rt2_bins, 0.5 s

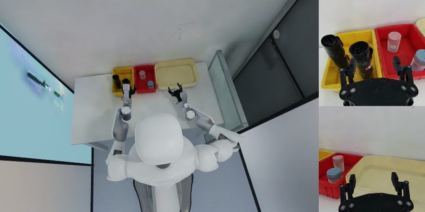R 546 -149 158, 94 33 5, 33 -94 7, 70. L 571 187 182, 96 -5 -29, -7 -100 -6, 70. Camera -38 6 1242, 37 -3 -93, -10 -99 -1

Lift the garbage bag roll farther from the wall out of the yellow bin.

0 128 128 128 128 128 128 0 129 139 127 123 151 149 0
